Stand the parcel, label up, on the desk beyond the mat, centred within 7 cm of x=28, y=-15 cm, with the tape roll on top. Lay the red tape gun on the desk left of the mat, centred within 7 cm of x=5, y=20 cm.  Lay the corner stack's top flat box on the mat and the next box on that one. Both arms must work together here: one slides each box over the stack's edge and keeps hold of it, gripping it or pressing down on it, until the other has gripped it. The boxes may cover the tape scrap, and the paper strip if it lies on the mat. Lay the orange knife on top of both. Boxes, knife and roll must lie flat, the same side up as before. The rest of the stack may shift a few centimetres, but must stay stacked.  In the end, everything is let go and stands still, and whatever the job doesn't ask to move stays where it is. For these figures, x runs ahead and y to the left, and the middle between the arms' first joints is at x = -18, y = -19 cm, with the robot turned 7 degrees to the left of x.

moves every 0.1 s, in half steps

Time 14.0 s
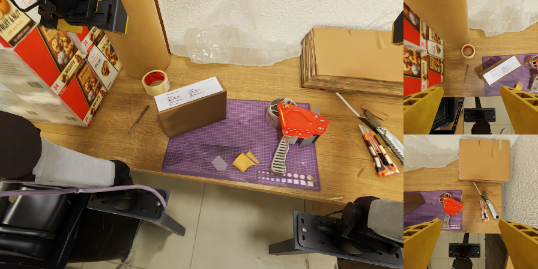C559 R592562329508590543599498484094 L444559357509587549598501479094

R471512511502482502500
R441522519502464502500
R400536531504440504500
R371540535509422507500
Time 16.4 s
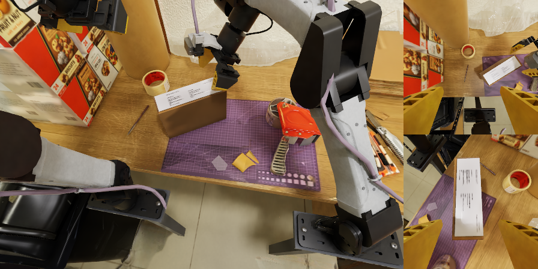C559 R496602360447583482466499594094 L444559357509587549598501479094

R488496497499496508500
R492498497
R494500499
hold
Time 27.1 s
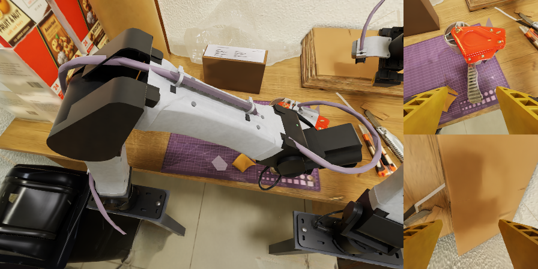C559 R619615373511589543516455588094 L545619315528577558588503454080

hold
hold
R502496502
R502496504
R502496504
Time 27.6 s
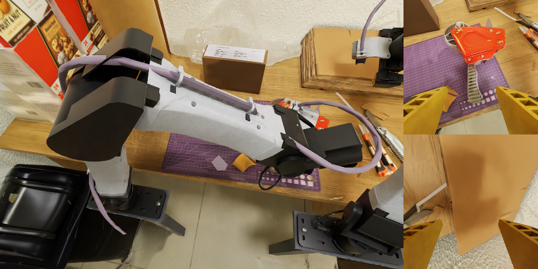C559 R619615373511590543516456588094 L546619315528576558589502454080

R500496504
R500494504
R500494504
R500494504 L503522508
R500494504 L507544513500498500500
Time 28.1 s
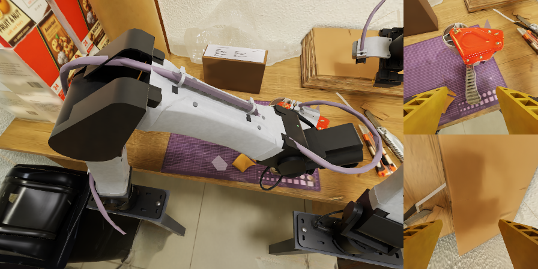C559 R620615373511590543516456588094 L547620315530576558589500453080

R500496502 L504574522
L498594528499496508500
L491594537499496510500
L486588543499496512500
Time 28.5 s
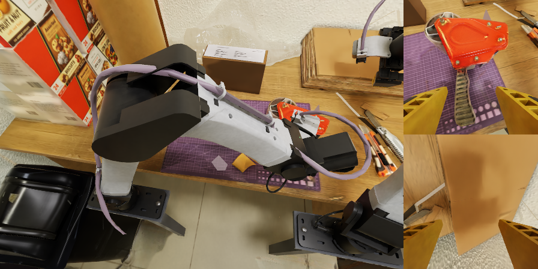C559 R620615373511589543516455588094 L552631318531575559589498455080

L487572539499500512500
L489560537499502512500
L488540525499502510500
L487522517499502508500
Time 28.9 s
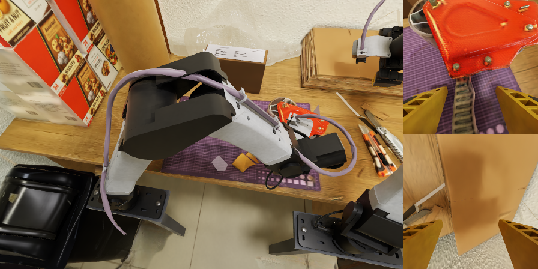C559 R620615373511589543516455588094 L552639322528575559590501456080

L491508511
L493506511
L493506511498502504460
L493506511498502504460
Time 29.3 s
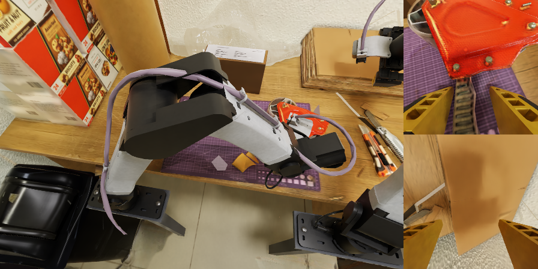C559 R620615373511589543516455588094 L552639322528576559589502455050

L493504509498500502460
L494504505498500502460
L496504498498500500471
L496504498498502500474
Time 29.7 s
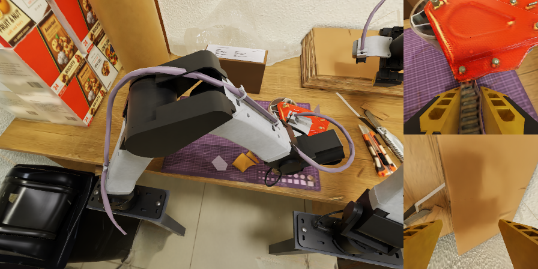C559 R620615373511590543516456588094 L552639323527576559590502456027

L506486503502500496474
L515468509507498489474
L517446511507496487490
L519424512509496487490
L506406505504498496490
L496386498498500500490
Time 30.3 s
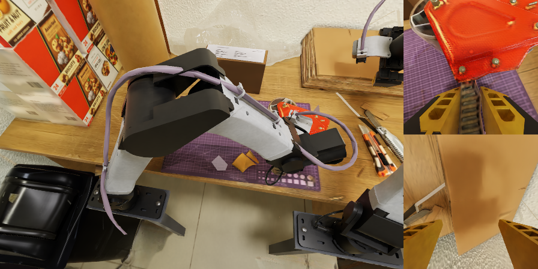C559 R620615373511590543516456588094 L550638322524579557589506455027

L502394502
L519406508507498485490
L527418516510498481490
L524422518513496483490
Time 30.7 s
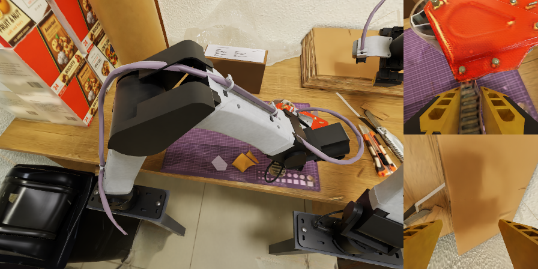C559 R620615373511590543516456588094 L548635320522582552588506453027

L524422520515496483490
L524420522515494483490
L522424522515494483490
L516440519513494487490
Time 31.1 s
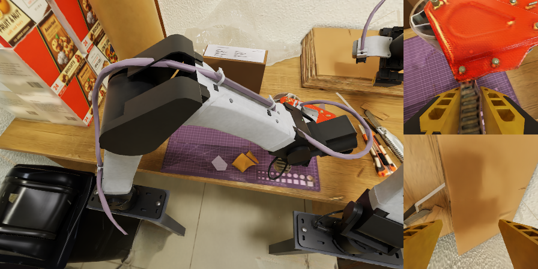C559 R620615373511590543516456588094 L551629321526580554588503453027

L505468514509496493490
L497494508506498499490
L494510503
L496512500
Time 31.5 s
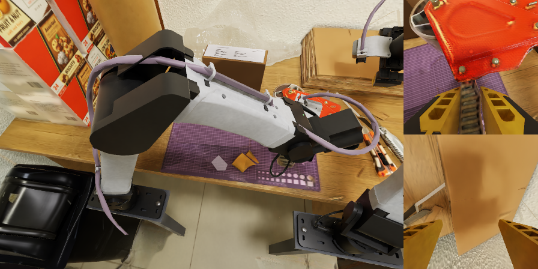C559 R620615373511590543516456588094 L552624323528576558589502455027

L496512498
L496512498
L496512498
L496512498
L494512499
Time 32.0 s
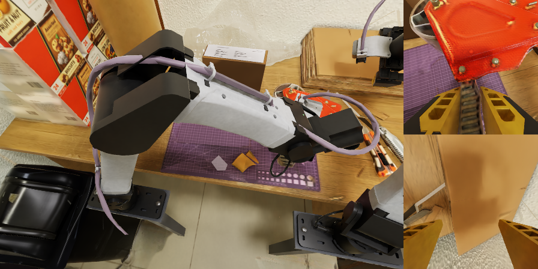C559 R620615373511590543516456588094 L552624323528576559589501455027

L494512499
L494512499
L496510498
L498508498
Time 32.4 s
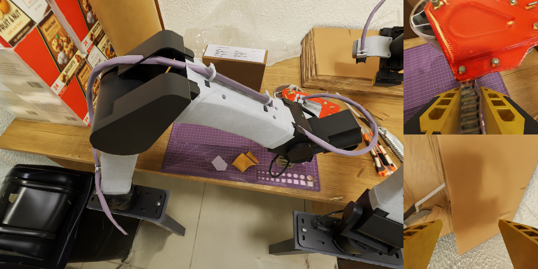C559 R620615373511590543516456588094 L552624323528576558589502455027

L498506498
L498506498
L498506498
L500506498
L500506498
L500504500
L500504498
L500504498
L500504498
L500504500
L500504500
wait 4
L472496504500496500490
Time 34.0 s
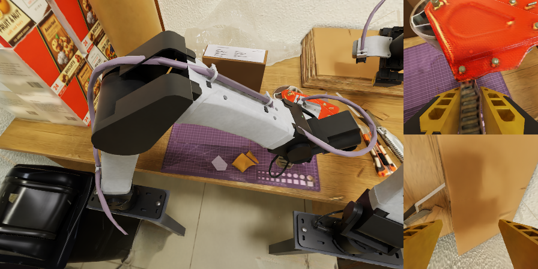C559 R620615373511590543516456588094 L551625323527577558589502455027

L445496511500492500490
L397486521500486500490
L378458531501482492490
L371436535505480484490
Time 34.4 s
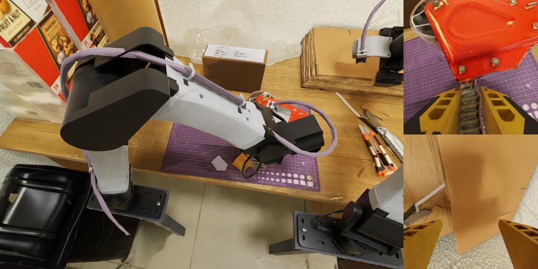C559 R620615373511590543516456588094 L532629326518579558591509459027

L369434537504478482490
L360448534505478486490
L356460533505478490490
L358468530503480490490
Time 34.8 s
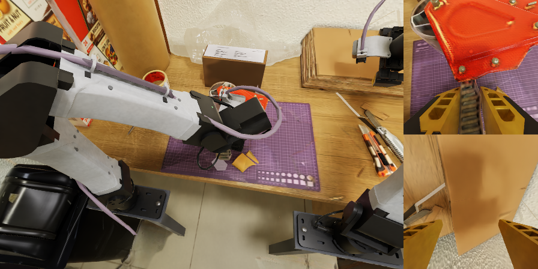C559 R620615373511590543516456588094 L510624331515578561595505470027

L360470530503482492490
L360474530503484494490
L362480526502486498490
L364490524502490500490
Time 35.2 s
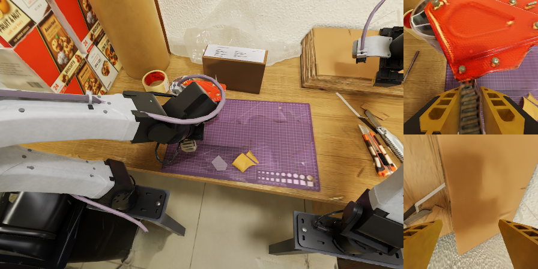C559 R620615373511590543516456588094 L481620337508576564599502486027

L369494521500494500490
L373500519498498500490
L379504519498502500490
L387508518498506500490
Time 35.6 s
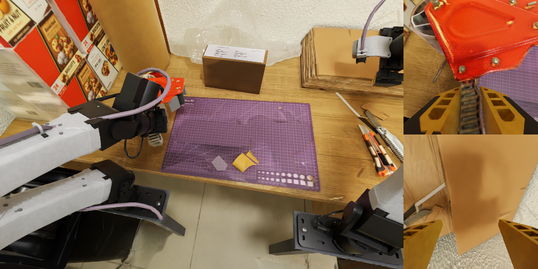C559 R620615373511590543516456588094 L454620343497576565600502502027

L395510519498512500490
L404506522498516498490
L410500530502520496490
L423506535503524494490
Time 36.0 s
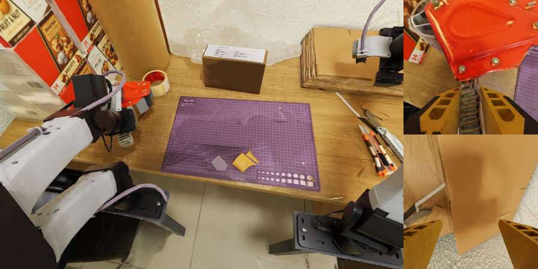C559 R620615373511590543516456588094 L432623344488579561599505513027

L431506542507526491490
L456510552513528491490
L471510563517528492490
L486506565519526492490
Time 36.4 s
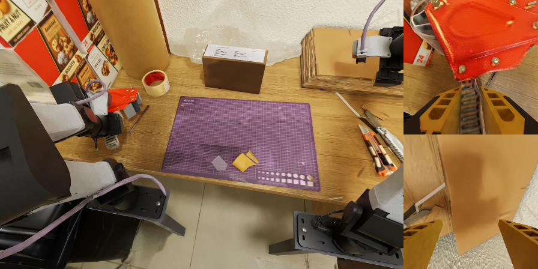C559 R620615373511590543516456588094 L418632347489581558599505512027

L491510559517522490490
L500494550517520490490
L508476545519516490490
L512468541519514492490
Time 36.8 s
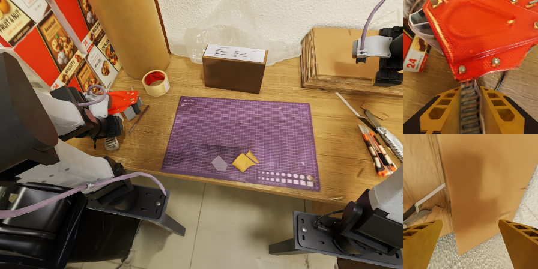C559 R620615373511590543516456588094 L415637349492581558600504508027

L514466541519512492490
L513466539517512490490
L513466539517512490490
L513470535517512492490
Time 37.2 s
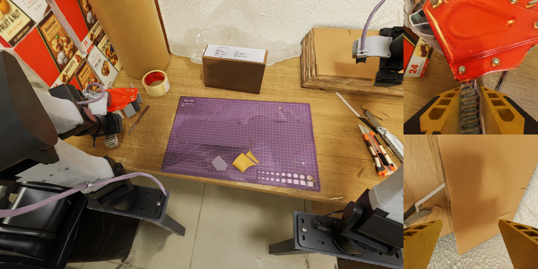C559 R620615373511590543516456588094 L415635352494579561600503506027

L512478525513510493490
L513488513507506493490
L511494507504504496490
L506496503
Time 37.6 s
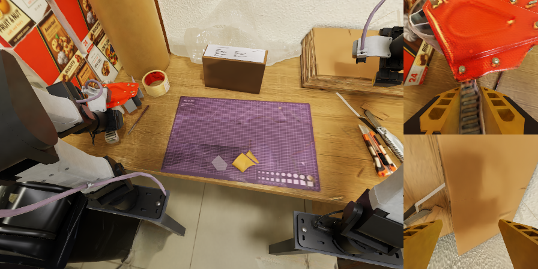C559 R620615373511590543516456588094 L417633354498577564600501503027

L502498502
hold
hold
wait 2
L494512501
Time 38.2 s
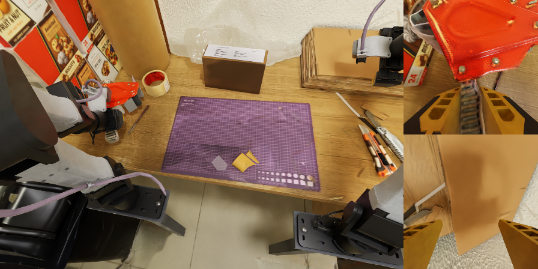C559 R620615373511590543516456588094 L417633354498577564600500502027

L486524503
L488538499
L493546491494500497490
L500548478490498497490
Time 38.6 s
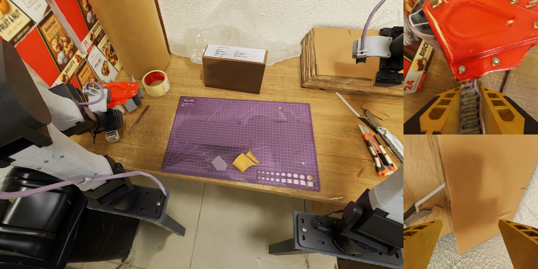C559 R620615373511590543516456588094 L415636357499575566600501501027

L503550468486496495490
L503540468488496495490
L503534468488496497490
L503528470490496499532
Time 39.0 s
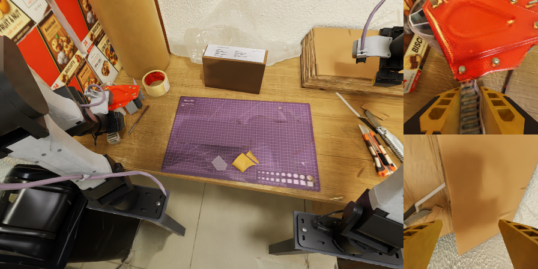C559 R620615373511590543516456588094 L415638356500576565600500501030

L504526472490496499532
L505528469490496497525
L507530465488496495500
L508506455490496497500
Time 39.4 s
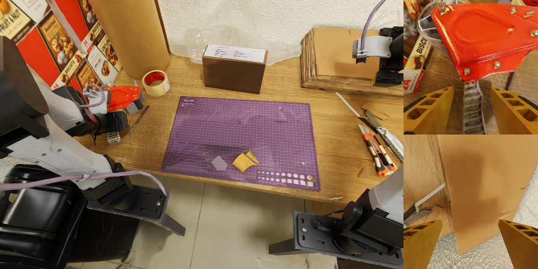C559 R620615373511590543516456588094 L415639355499576564600500502058

L510480449492498497500
L506436455502500502500
L500406474512502503500
L514380499514500497500
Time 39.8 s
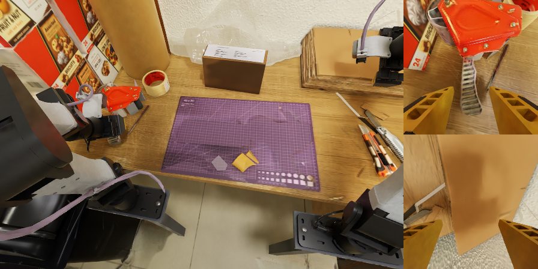C559 R620615373511590543516456588094 L417630346500579561600496505058

L525354528517496488500
L558350545518496478500
L594364544515496467500
L631408529506498453500
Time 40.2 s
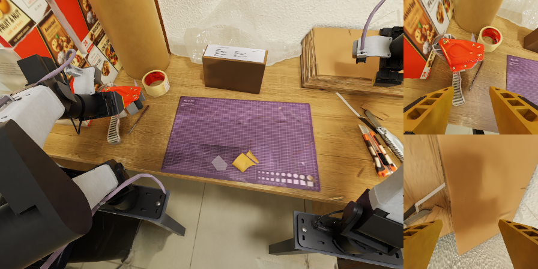C559 R620615373511590543516456588094 L427609351509574566599487501058

L648436519499498448500
L657452510495498444500
L659456508491496443500
L659456506489494443500
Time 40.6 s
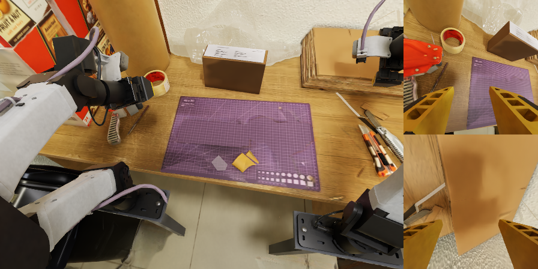C559 R620615373511590543516456588094 L454603352534570563592462493058

L657456508487492443500
L654466499481494441500
L654480491475496438500
R500528504500502500500 L655498477468500435496
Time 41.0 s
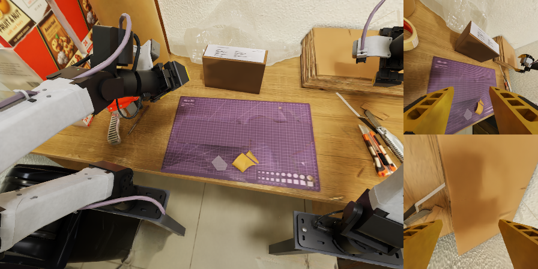C559 R620615373511590543516456588094 L478596354554560559579440488058

R503554508500506500500 L653522459458508433500
R500576504498506500500 L649552441446514436495
R495598492492506505500 L649562435444518439500
R493584489488506505500 L651562439447518448500
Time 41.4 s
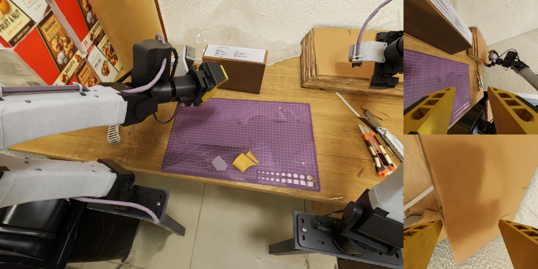C559 R621621376513587547516452586094 L508597349582536545546412487052

R491560487488504505500 L650564445450518460500
R490536475492504503500 L647564459458514476500
R488530459494504501500 L648554473466510483500
R483524445494504501500 L658530492481504484494
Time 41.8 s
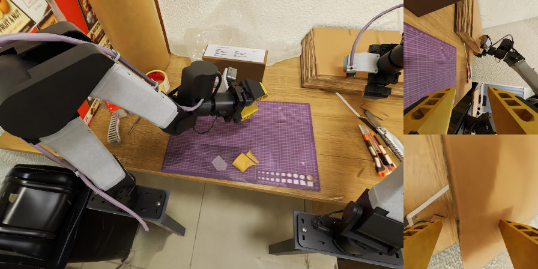C559 R619627373511589544517455588094 L531607342591530528532405498052

R487502443 L661518502488502481494
R486500437 L659522504488502483500
R489500439 L657528502489502485500
R489500443 L646532521493502485500
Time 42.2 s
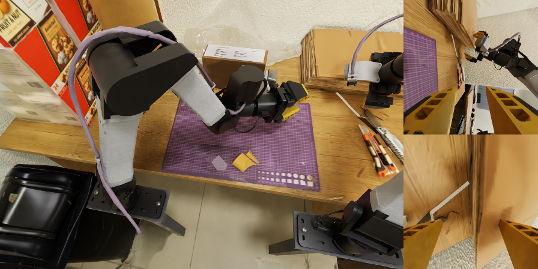C559 R617627363512590543519455588094 L561611343596520521521402499047

R489498447 L638534538494502482500
R493498464 L606542569494500482500
R496498480 L580548587495500484500
R500510502 L550542586495500486500
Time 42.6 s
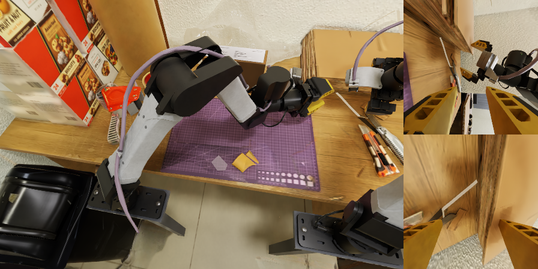C559 R616627358512590543519456588094 L579618353597511520511401499047

R503520514 L529536584497498490500
R503520512 L516520547497500492500
R499522506 L514510517
R498522502 L510508499
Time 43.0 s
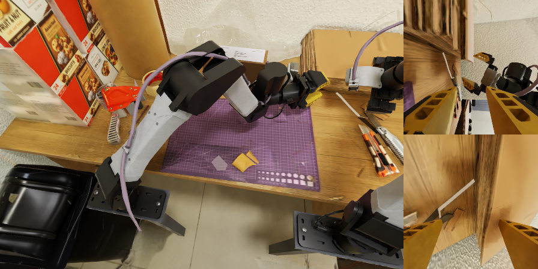C559 R617627359513589544519454587094 L581621362598508521508400499047

R498520504 L508508497
R498520504 L506512497
R498520504 L506512499
R500516502 L504512498
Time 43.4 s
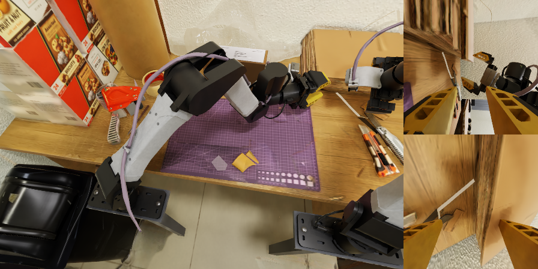C559 R617627360513588545519453587094 L582621362598507520507400500047

R500516500 L504506498
R500516498 L504500498
R498514496 L504498498
R497514494
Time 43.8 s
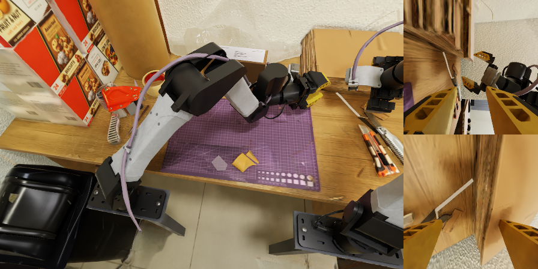C559 R617627361513588545518453586094 L582622362598507520507400501047

R497514494
R497514492
R497514492
R497514492
R497514492
R497490494
R498466496
R503438512
R509412529
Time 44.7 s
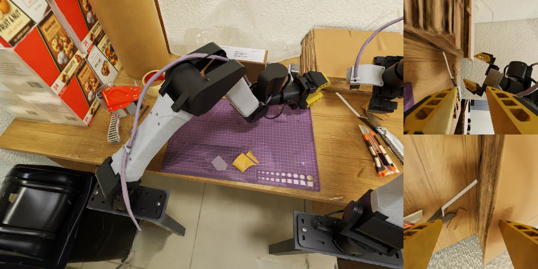C559 R617625359511591539520460589094 L582622362598507520507400501047

R517392563510500495500
R521386580511500493500
R519428583512500495500
R515470575510500495500
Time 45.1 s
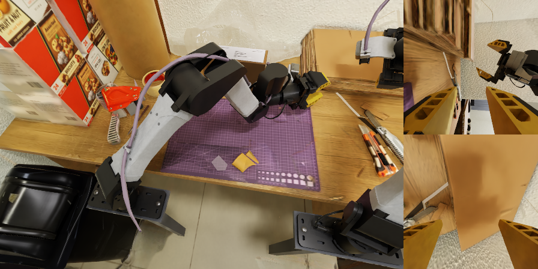C559 R620614371512590542518457588094 L582622362598507520507400501047

R508514545
R502532528
R501510516506502497500
R497494506
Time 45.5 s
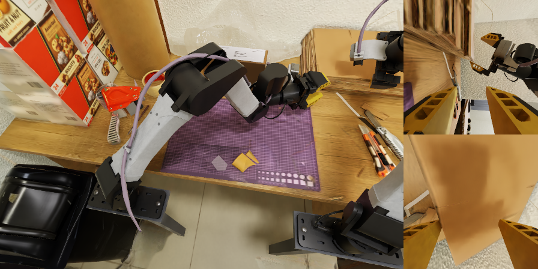C559 R622620376512590542518456588094 L582622362598507520507400501047

R492488501
R492486501
R492486501
R494486501
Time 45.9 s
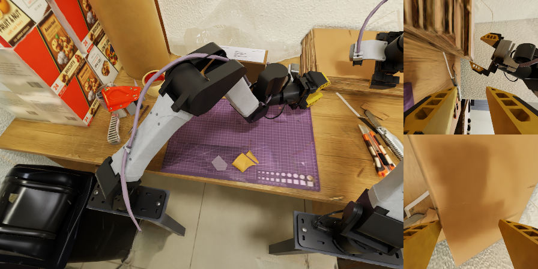C559 R621620376512590542519457588094 L582622362598507520507400501047

R494484501
R498482500
R498482500
R500480502
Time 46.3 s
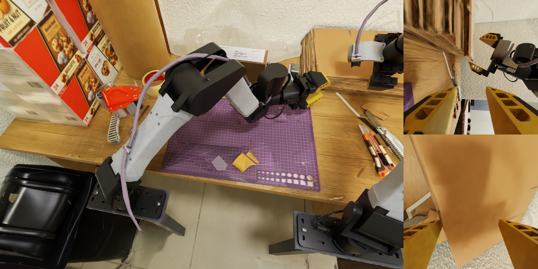C559 R621621375512590541519457588094 L582622362598507520507400501047

R500480502
R502480502
R502484502
R500492500
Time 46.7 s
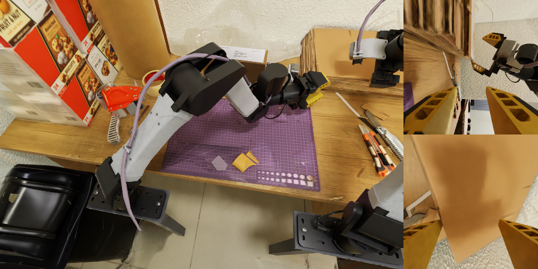C559 R621619376513589543519455587094 L582622362598507520507400501047

hold
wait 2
R500524496
R499546492
R497558490
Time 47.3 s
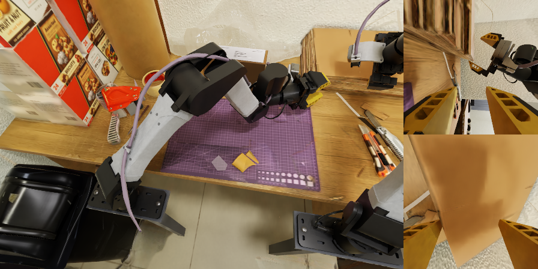C559 R621621376514588545518453587094 L582622362598507520507400501047

R497560490
R499544494
R499536494494500503500
R496530480494500503500
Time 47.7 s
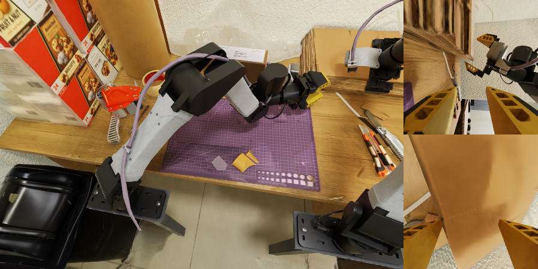C559 R621625375514588545518453586094 L582622362598507520507400501047

R493528466494500503500
R490524453494500503500
R492506453
R492506451
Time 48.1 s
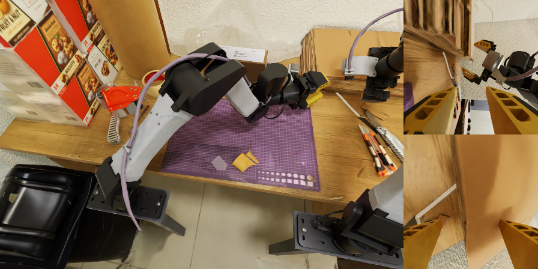C559 R618627369513589544519454587094 L582622362598507520507400501047

R496506452
R498506452
R498506452
R498506454
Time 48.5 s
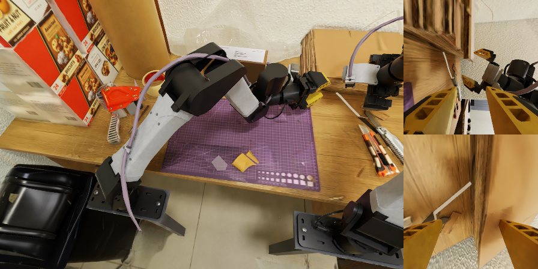C559 R616627362514589544519454587094 L582622362598507520507400501047

R498504456
R501504470
R503504484
R506510505
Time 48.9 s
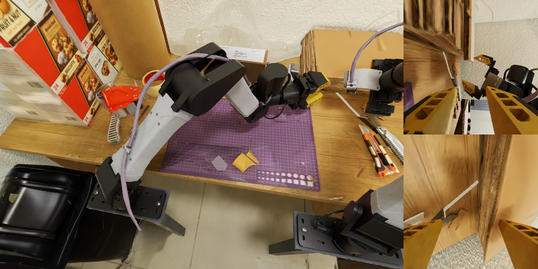C559 R615627357514589543519455587094 L582622362598507520507400501047

R510516517
R510516517
R507518515
R509516513
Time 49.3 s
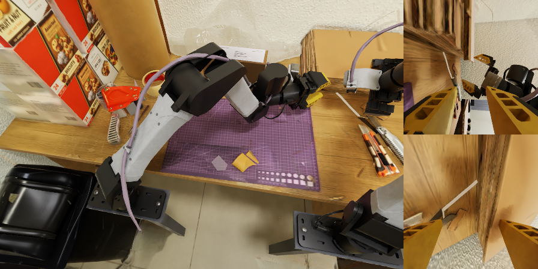C559 R615627358514589544519454587094 L582622362598507520507400501047

R509514511
R509514511
R507514513
R505514508
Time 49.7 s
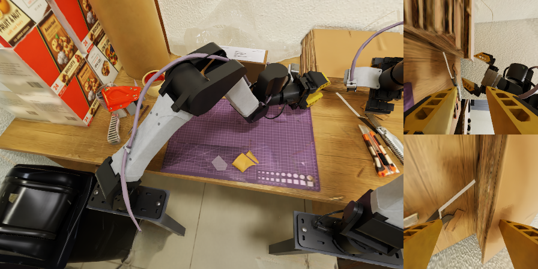C559 R616627360514588544518454587094 L582622362598507520507400501047

R502514502
R500514496
R500512496
R499512494
